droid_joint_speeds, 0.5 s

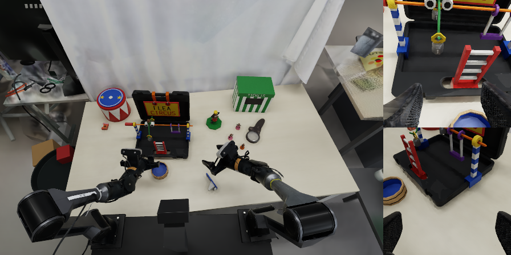R joints 3 72 -19 -76 -36 55, 253 -141 158, 56 65 -52, 72 -69 -9, 94. L joints -46 78 -19 -61 -32 27, 278 152 135, 80 -18 -57, -13 -98 13, 60. Camera -112 -33 950, 54 -3 -84, -5 -100 0

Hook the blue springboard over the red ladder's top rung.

[0.38, -0.11, 0.08, 0.51, 0.46, 0.11, 0.00, 0.90, -0.62, -0.08, 0.42, 1.12, 0.42, 0.38]
